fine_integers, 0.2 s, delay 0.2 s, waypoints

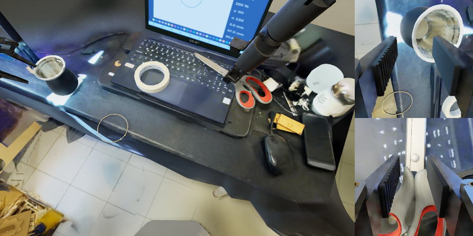R 648 -174 79, 25 15 -96, 79 -60 11, 27. L 612 346 141, 28 -13 -95, 86 -41 31, 37. Camera 307 -27 546, 41 0 -91, 0 -100 0
64759,-17368,7946,-27579,-13883,-4506,2747,61209,34608,14069,24201,15338,2495,3694

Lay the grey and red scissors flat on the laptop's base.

67739,-10360,7946,-29111,-9569,-4089,1708,61158,34606,14080,24141,15355,2551,3758
